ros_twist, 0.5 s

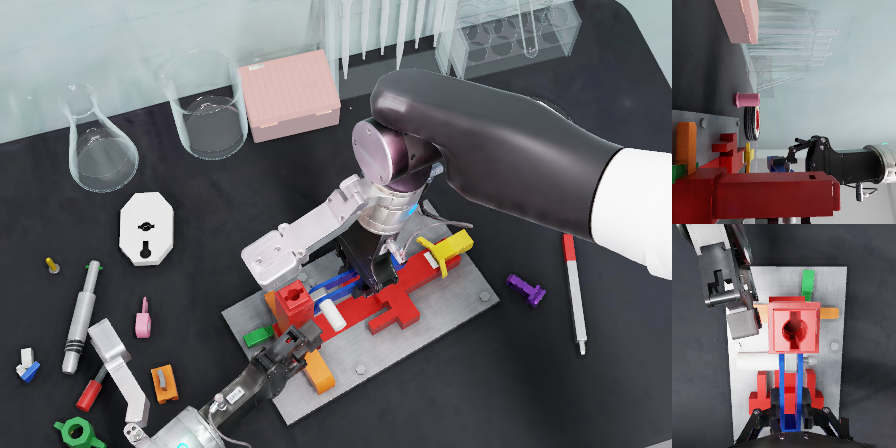R 489 -26 103, -7 19 -98, 95 32 0, 19. L 431 39 110, 50 -87 -1, 1 0 100, 21. Camera 93 86 1089, 42 -10 -90, -23 -97 0

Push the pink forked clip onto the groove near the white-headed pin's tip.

right_twist: {linear: {x: 0.001, y: 0.001, z: 0.003}, angular: {x: 0.01, y: 0.00, z: 0.00}}
right_gripper: {position: 0.025}
left_twist: {linear: {x: 0.000, y: 0.002, z: 0.002}, angular: {x: -0.01, y: 0.00, z: 0.00}}
left_gripper: {position: 0.020}
